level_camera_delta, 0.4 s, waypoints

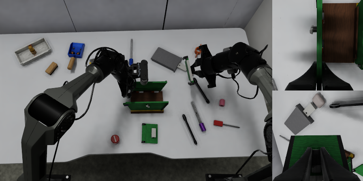R 209 704 391, -36 87 33, 23 43 -87, 14. L -26 792 365, 25 97 0, 1 0 -100, 6. Camera 853, -1 92 40, 100 1 0

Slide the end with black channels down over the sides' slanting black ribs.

R452490445452513540486 L500500500500500500494
